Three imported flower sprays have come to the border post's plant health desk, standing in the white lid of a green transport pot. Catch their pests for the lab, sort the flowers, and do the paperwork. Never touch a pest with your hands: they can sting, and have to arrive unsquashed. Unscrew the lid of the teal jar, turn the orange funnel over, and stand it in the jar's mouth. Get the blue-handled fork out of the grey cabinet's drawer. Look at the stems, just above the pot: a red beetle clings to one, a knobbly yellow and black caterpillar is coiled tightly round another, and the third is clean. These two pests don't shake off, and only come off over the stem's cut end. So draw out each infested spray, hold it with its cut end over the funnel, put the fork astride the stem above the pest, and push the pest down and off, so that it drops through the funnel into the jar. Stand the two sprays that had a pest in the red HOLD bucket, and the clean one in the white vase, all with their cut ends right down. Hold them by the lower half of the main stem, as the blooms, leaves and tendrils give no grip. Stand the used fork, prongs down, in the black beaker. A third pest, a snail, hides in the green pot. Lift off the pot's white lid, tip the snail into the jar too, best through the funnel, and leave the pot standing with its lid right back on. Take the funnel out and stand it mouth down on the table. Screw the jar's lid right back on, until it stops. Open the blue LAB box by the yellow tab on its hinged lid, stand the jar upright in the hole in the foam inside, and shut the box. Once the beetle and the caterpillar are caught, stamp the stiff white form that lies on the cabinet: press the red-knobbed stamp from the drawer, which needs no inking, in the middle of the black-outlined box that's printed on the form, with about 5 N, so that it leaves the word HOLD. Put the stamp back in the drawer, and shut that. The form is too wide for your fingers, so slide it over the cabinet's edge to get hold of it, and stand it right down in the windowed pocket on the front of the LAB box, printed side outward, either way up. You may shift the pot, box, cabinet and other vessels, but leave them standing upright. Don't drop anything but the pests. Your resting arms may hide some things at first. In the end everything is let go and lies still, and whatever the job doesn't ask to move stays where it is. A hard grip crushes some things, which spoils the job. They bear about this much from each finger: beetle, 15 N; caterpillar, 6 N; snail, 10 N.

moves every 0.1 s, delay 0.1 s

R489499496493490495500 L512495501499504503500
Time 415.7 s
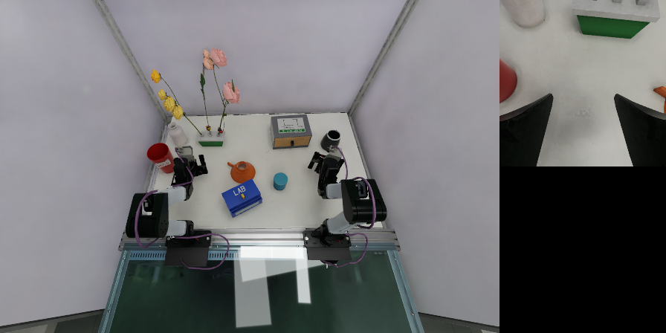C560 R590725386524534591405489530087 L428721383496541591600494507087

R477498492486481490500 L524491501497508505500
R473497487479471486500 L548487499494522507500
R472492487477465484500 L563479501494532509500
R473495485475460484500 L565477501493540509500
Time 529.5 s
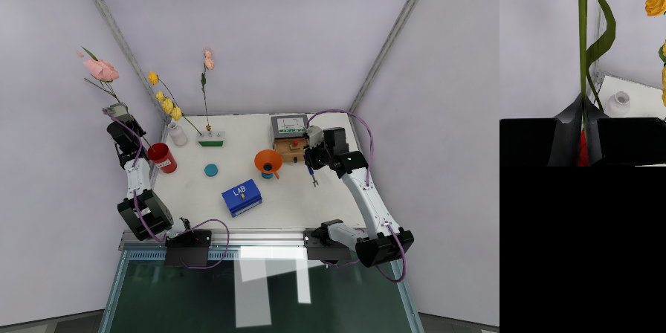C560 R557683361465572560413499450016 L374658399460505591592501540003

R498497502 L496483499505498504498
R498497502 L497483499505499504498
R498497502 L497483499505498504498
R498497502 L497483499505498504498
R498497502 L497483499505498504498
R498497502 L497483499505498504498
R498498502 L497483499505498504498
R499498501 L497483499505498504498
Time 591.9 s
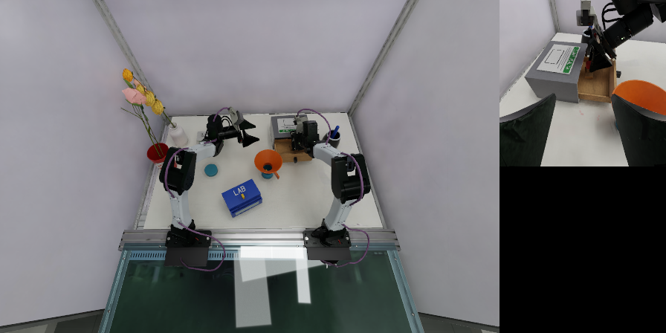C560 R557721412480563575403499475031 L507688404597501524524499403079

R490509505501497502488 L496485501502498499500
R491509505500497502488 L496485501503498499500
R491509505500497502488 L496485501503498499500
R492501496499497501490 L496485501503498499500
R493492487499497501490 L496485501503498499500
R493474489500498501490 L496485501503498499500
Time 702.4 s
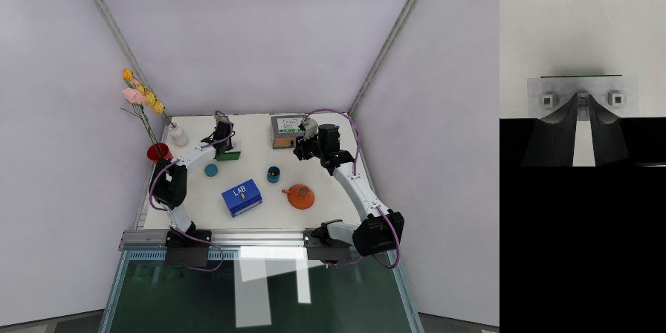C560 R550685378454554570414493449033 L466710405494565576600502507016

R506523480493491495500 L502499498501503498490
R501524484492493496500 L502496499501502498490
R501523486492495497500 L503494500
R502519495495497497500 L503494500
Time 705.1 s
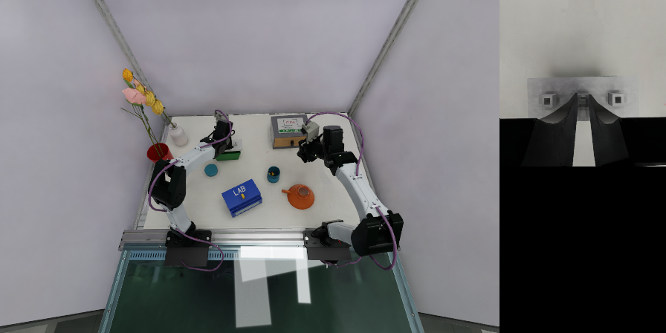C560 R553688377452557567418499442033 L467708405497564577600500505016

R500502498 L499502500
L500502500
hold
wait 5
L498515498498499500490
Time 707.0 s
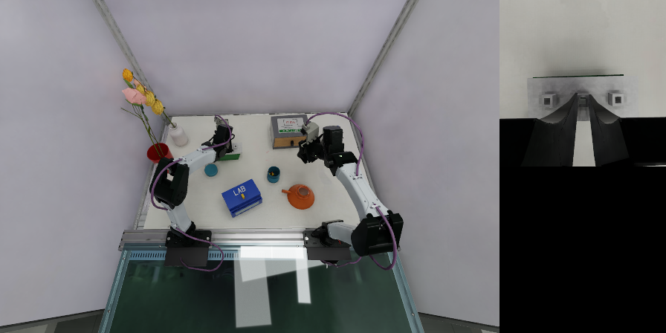C560 R553689376452558566418499442033 L466715405497564577600499505016

L498526494496499500515
L498525494496499500514
L498526493495499500500
L497527492495499501500
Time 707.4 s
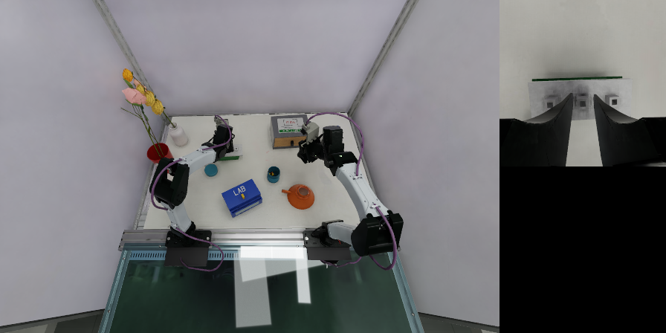C560 R553689376452558566418499443033 L467715405497563578600498505029

L497527491494499501500
L497527491494499501500
L496532490494499501500
L495536488494499501500
L491534488495500501500
L487529488496501502500
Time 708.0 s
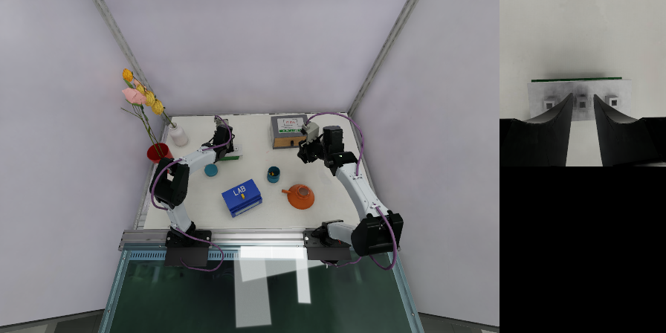C560 R553689376452558567418499443033 L467716405497563578600498505029

L485525490496501502500
L485520491497502502500
L484519489496502502500
L482519487495501502500
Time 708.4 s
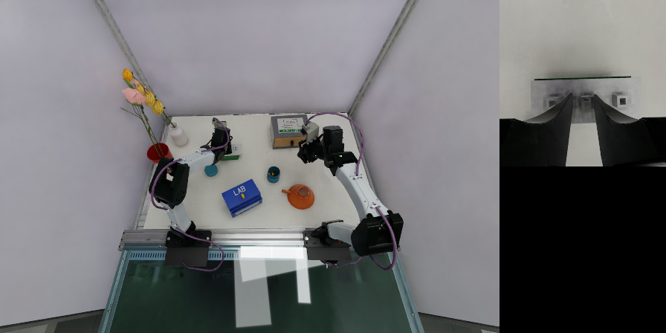C560 R553689376452558567418499443033 L464718405497562578600498505030

L481519486495501502500
L481518486495501502500
L484518487496500503500
L487518488495500503500
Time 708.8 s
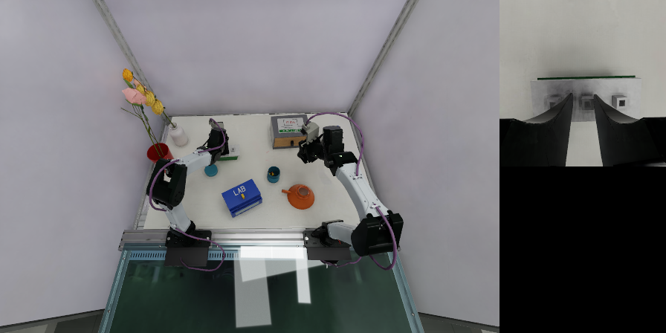C560 R553689376452558567418499443033 L460719405498562578600497505030

L491518488495500503500
L492518488495500503500
L494520475494498504500
L495521463493497505500
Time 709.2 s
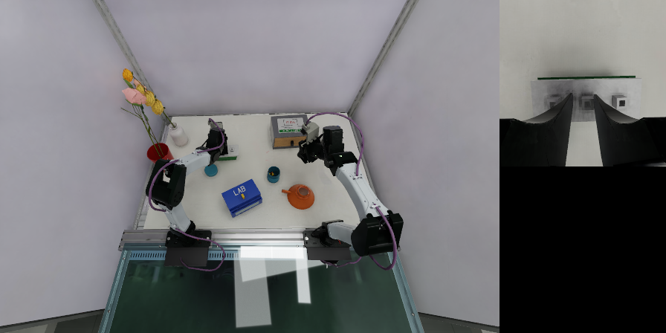C560 R553689376452558566418499443033 L460719405498562578600497505030

L497521454493497505500
L499519452493496505500
L502520461496497503500
L504522471498496501500
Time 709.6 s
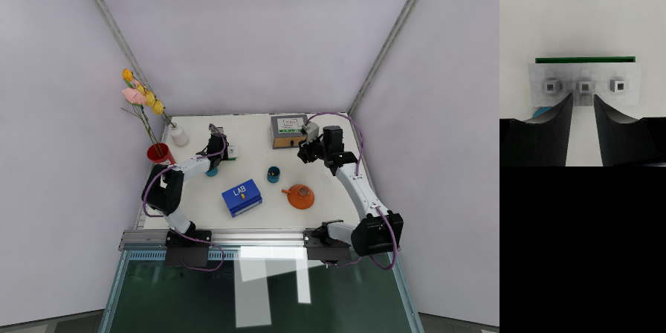C560 R553689376452558566418499443033 L460719396497563577600500505030

L501532477497496501500
L500538482496496502500
L500528497498499500500
L502520509498501500500
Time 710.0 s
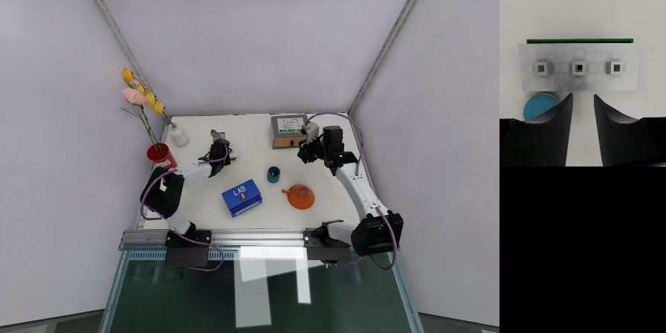C560 R553689376452558566418499443033 L462722391496563577600499506030

L500518513
L501516514497501500500
L500513516
L499514515
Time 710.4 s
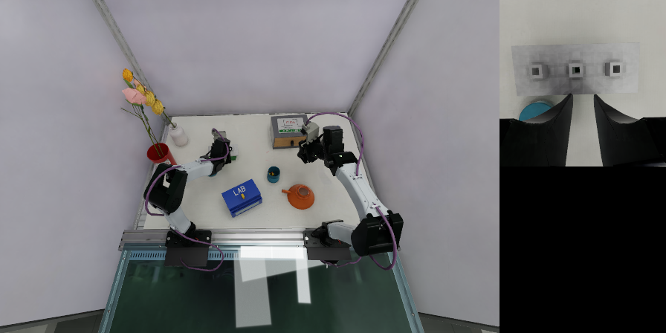C560 R553689376452558566418499443033 L463724395497563578600499506030

L498518511495502502500
L496522507493501503500
L496522503493501503500
L497522498494501502500
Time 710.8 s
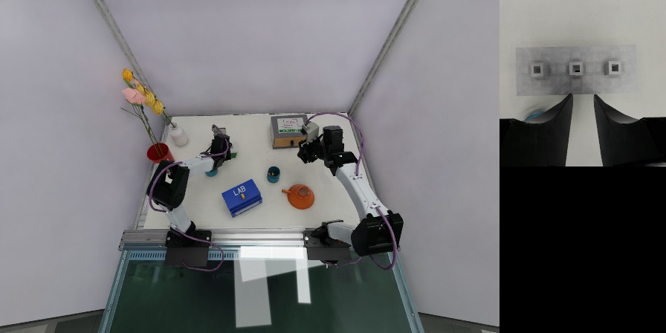C560 R553689376452558566418499443033 L463723400497563578600498506030

L497521495494501502500
L497520494494501502500
L496515482494499503500
L494510470495497503500
L495503462495497503500
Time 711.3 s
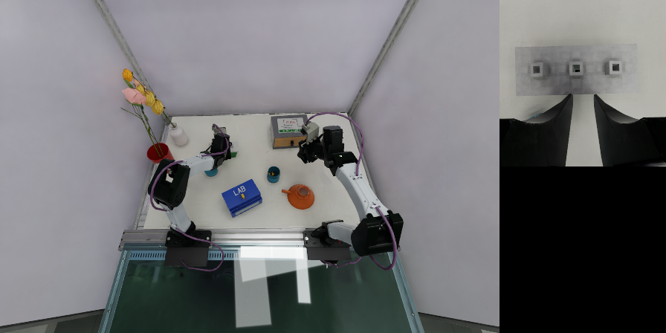C560 R553689376452558566418499443033 L462724400496564577600499505030

L494495457495497503500
L497478475496500502500
L498468493496501501500
L496471497495501502500
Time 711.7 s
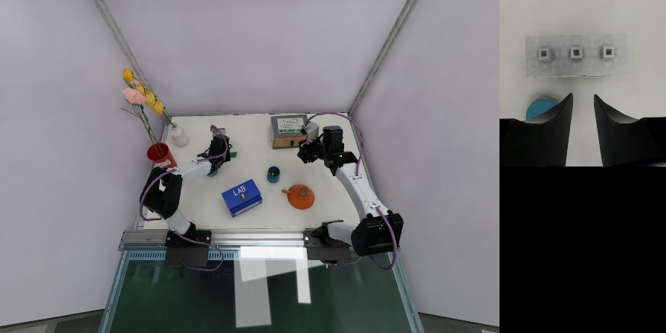C560 R553689376452558566418499443033 L463716394497562578600498505030

L497472498495501501500
L495490490494501502500
L495504487492501503500
L496513488493501503500
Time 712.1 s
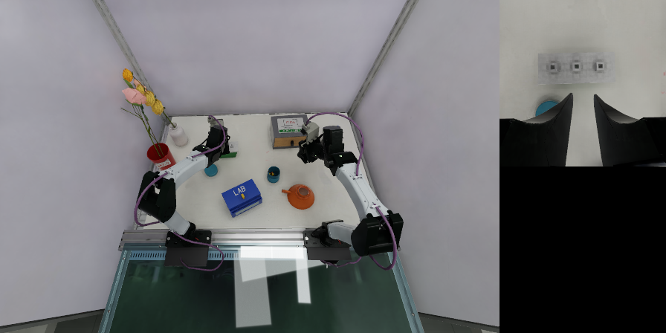C560 R553689376452558566418499443033 L463704396498561579600497505030

L497515490493501503500
L499513494495500502500
L500511496496500501500
L500511497496500501500
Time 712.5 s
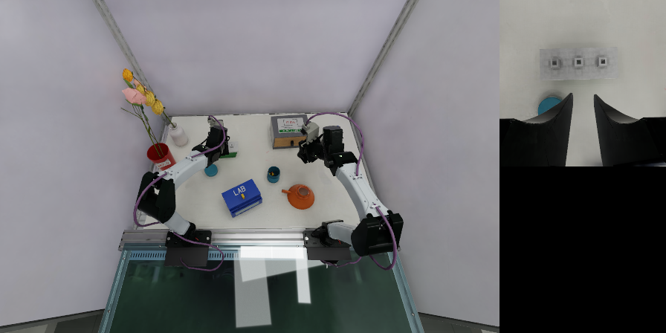C560 R553689376452558566418499443033 L463704395497563578600499505030

L500511497497500501500
L500511497496500501500
L500512496496500501500
L500512496496500501500
L500512496496500501500
L500512496496500501500
L500512496496500501500
L500512496496500501500
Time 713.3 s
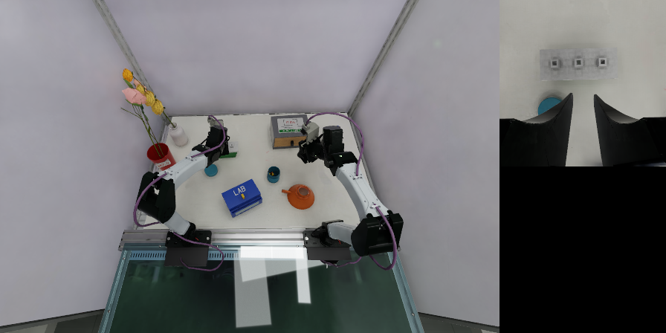C560 R553689376452558566418499443033 L463704395497563578600499505030

L500511497497500501500
L500510498
L501509498
L501507498
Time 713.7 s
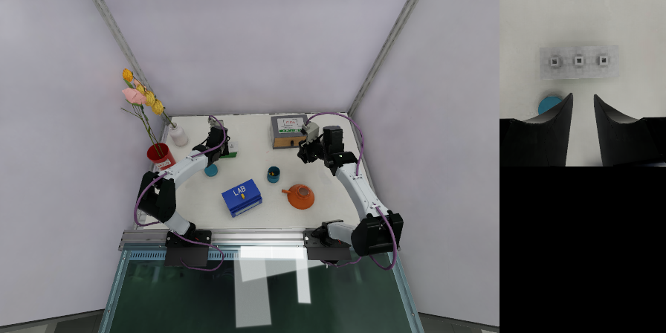C560 R553689376452558566418499443033 L463705394497564577600499505030

L501507498
L500507498
L500507498
L500507498
L501507498
L501507498
L501507498
L500506498
L500506498
L500506498
L501506498
L501506498
L500506498
L500505498
L500505498
L500505498
L500505498
L500505498
R495509497496490498500 L491520488497504500500
R489518493493479497500 L482535478495509500500
R484527490490466497512 L470544466495519499528
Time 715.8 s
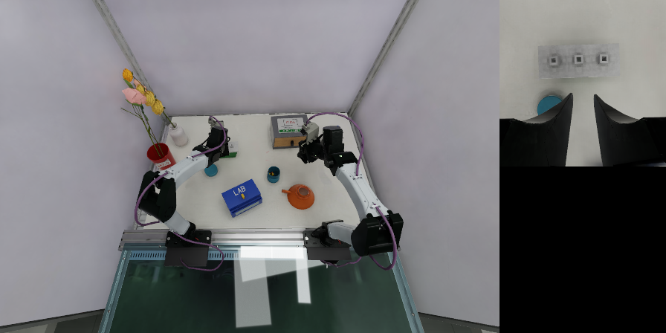C560 R553690376451559565420499441033 L462709393497566575600500504030

R481530491489456498512 L464535464499527496528
R480527490493451504525 L466516466509535493540
R478524487496448511517 L471506468518540491529
R477523484500450521530 L478503470523541493524
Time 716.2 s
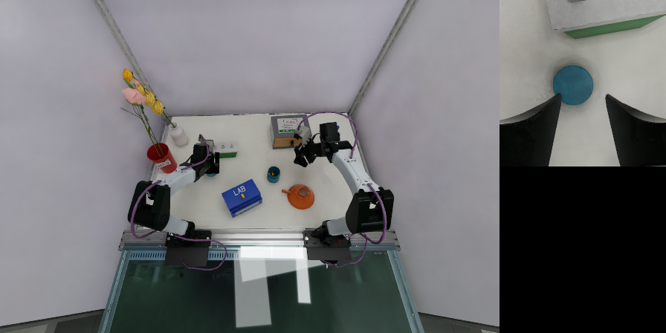C560 R550701375436567537444493417055 L446726377510574567599497488071

R476521483503453530519 L484502472525540495508
R475525479506462540520 L494505483524535497500
R475527477508470547508 L499509490522530498500
R471524481513482548506 L512502513520522500500
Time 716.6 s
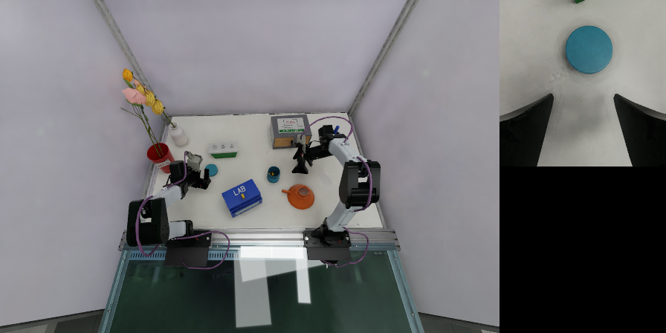C560 R546713372414551505485485402083 L436733366533564570593493463086

R467522486517492547500 L519496532517515501500
R466507492514498537500 L518488533515510501500
R500500500500500500500 L500500500500500500500
R500500500500500500500 L500500500
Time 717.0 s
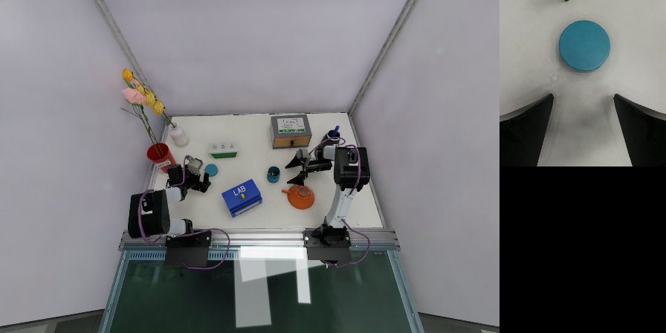C560 R540725366402520496502490401085 L437736368540559570588496453086

R503499499 L495499491497498499500
R499498497498501502500 L498499493
R499498496497501503500 L499500495
R499498496496501503500 L500499496
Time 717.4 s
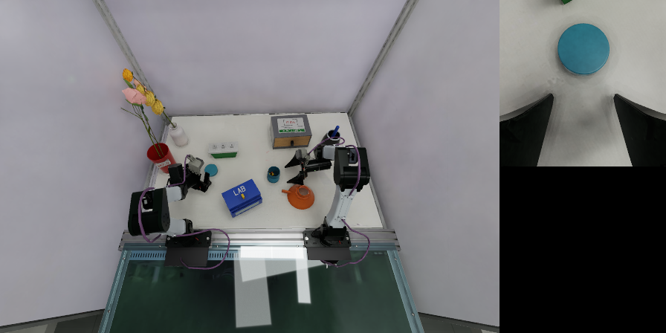C560 R541725367403523496502492400085 L437736367540560570589495454086

R499497496496501503500 L503494504504502500500
R499497496496501503500 L511485519510507500500
R499497496496501503500 L515480526514510500500
R499497496496501503500 L513481525513509500500
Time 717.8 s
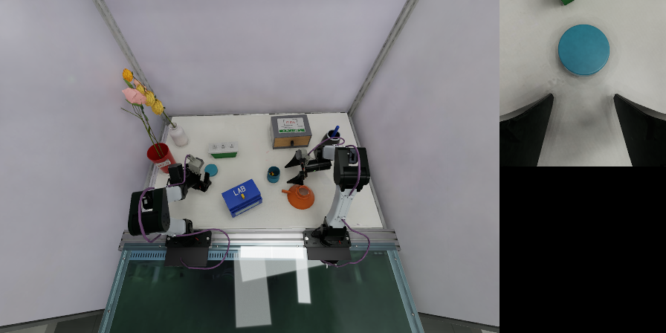C560 R541725367403523496502492400085 L437736368540559570588496453086

R499497496496501503500 L510481520512507500500
R499497496496501502500 L506483514510505500500
R499497496496501502500 L506486511508505500500
R499497497496501502500 L505487509507505500500
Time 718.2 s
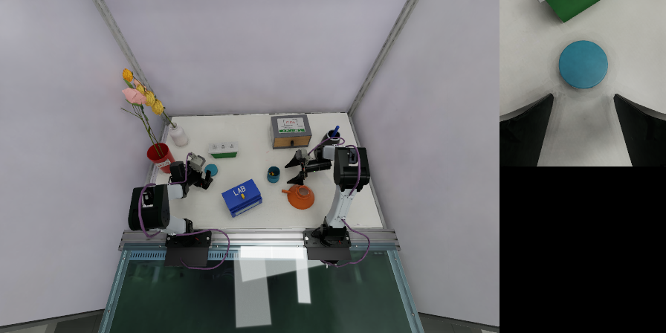C560 R541725367403523496502492400085 L439734372542556572587498450086

R499497497497501502500 L505488509506505500500
R499497497497501502500 L505488508506504500500
R499497497497501502500 L505488508506504499500
R499497498497501502500 L505489508506504499500
R499497498497501502500 L505488508506504499500
R499497498497501502500 L505489508506504500500
R499497498497501502500 L505489508506504500500
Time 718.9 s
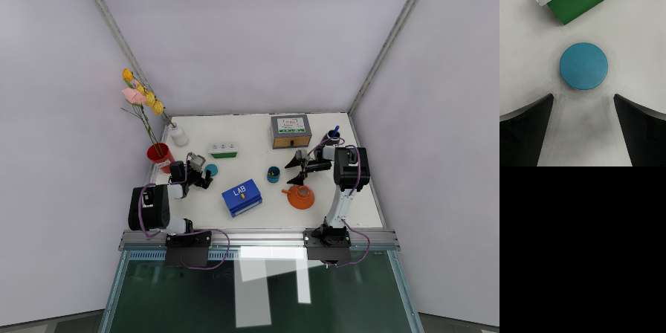C560 R540725367403522496502491400085 L439734372542555572587499450086

R499497498497501502500 L505489507506504500500
R499497499498500502500 L505489508506504499500
R499498499 L505489508506504499500
L505489507506504500500
L505490507505504500500
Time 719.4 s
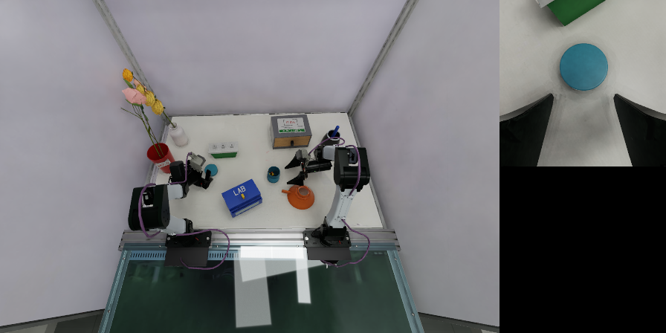C560 R540724366402521495502489401085 L439734372542555572587499450086

R500500503 L505490507505504500500
R500500503 L505490507505504499500
R500501503 L505490507505504499500
R500501503 L505490507505504500500
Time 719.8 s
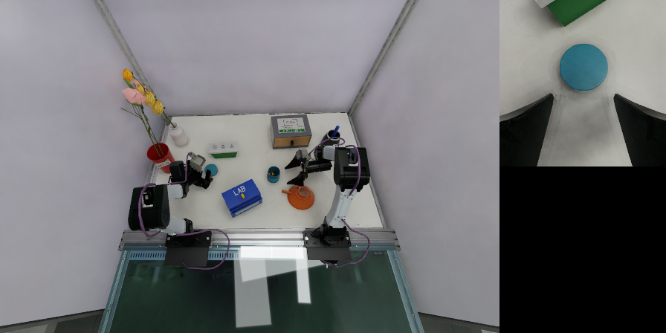C560 R540724365402521495502488401085 L439734372542555572586499450086

R500501504 L505490507505504500500
R500501504 L505490507505504500500
R500501504 L504490507505504500500
R500501504 L504490507505504500500
R500501504 L504491506505503499500
R500501504 L504491506504503499500
R500500504 L504492505504503499500
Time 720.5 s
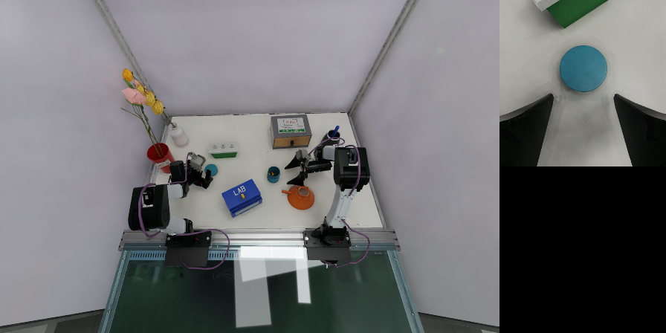C560 R540724365402521495502488401085 L439733373543554572586500449086

R500500503 L504492505504503500500
L503492505504503500500
L503492505504503500500
L503492505504503500500
